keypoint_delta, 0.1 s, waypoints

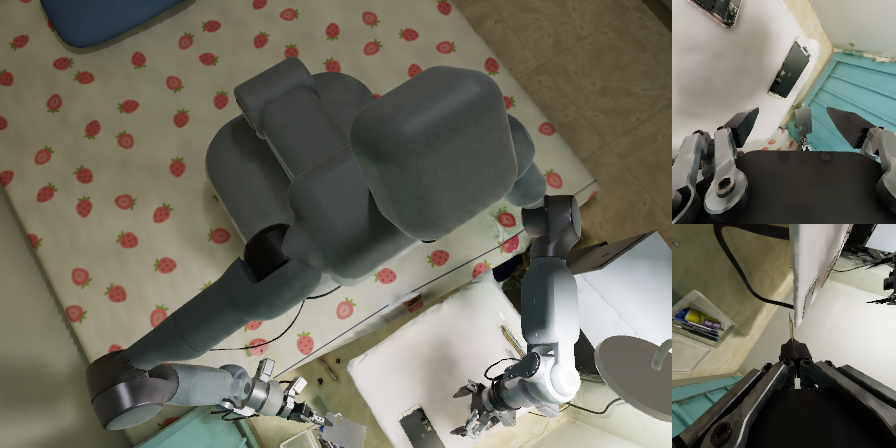R -17 1226 -270, 83 38 -40, 49 -84 23, 2. L 290 1134 -228, -47 79 -39, -29 -55 -78, 92. Camera 1516, 0 98 22, 100 0 0

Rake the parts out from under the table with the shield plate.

R655463541502472482497480484 L500499500500503504498498497
